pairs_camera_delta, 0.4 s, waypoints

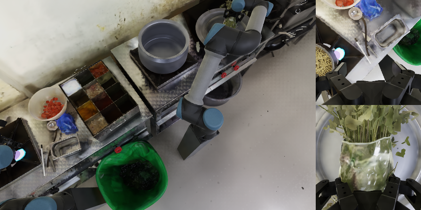R 532 -610 1401, 0 38 92, 94 32 -14, 60. L -686 179 895, 1 37 93, 97 21 -10, 85. Camera 1214, 0 -39 -92

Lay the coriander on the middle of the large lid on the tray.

R: position x=+19 y=+6 z=+16 rotation rx=-0.1 ry=+0.1 rz=+1.6 grip=-1 | L: position x=+0 y=+0 z=+0
